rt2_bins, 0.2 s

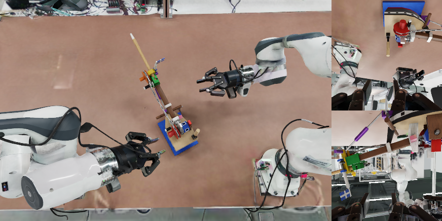R 310 -136 268, -20 98 -3, -98 -20 0, 38. L 23 46 413, 35 -67 -65, 88 47 -1, 37. Camera -85 18 1042, 34 0 -94, -1 -100 -1

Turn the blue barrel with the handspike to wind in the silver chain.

0 128 128 128 128 128 128 143 128 128 128 128 128 128 145
